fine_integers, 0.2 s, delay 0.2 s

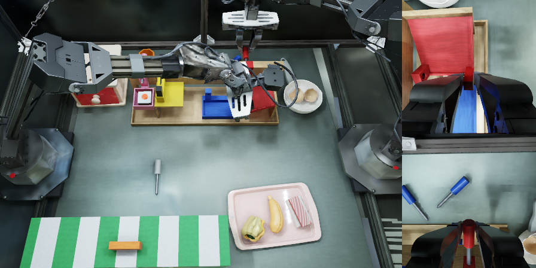R 321 -123 97, -11 1 -99, -2 -100 -1, 16. L 146 -118 67, 9 -41 -91, -100 1 -10, 12. Camera -289 26 770, 44 -1 -90, -2 -100 1
32129,-12268,9673,-31270,269,1790,1571,14618,-11765,6717,19927,-20518,5330,1197

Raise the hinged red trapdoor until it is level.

32146,-12282,9672,-31272,273,1786,0,14626,-12060,10373,21111,-21587,3583,622
